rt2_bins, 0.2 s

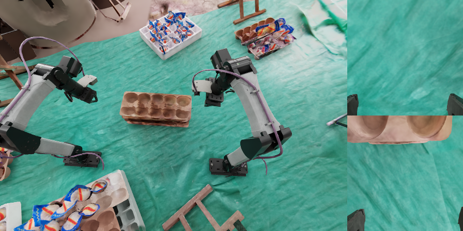R 276 -248 267, 6 27 -96, 100 -2 6, 70. L 282 339 204, 12 -5 -99, -34 -94 0, 66. Camera -67 -127 888, 37 4 -93, 6 -100 -2

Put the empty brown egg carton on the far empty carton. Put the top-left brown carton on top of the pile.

0 128 128 128 128 129 128 55 128 128 128 128 128 128 65
